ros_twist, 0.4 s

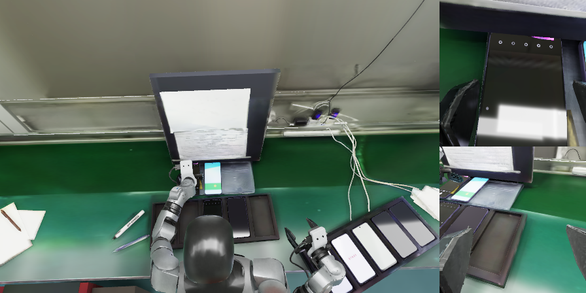R 168 -276 171, 88 39 -26, 39 -92 -7, 80. L 450 118 32, 75 2 -66, 8 -99 7, 79. Camera -113 -19 1086, 56 1 -83, -1 -100 -2

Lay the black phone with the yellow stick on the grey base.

right_twist: {linear: {x: 0.000, y: 0.000, z: 0.000}, angular: {x: 0.00, y: 0.00, z: 0.00}}
right_gripper: {position: 0.080}
left_twist: {linear: {x: 0.000, y: -0.008, z: -0.003}, angular: {x: 0.01, y: 0.01, z: -0.01}}
left_gripper: {position: 0.080}
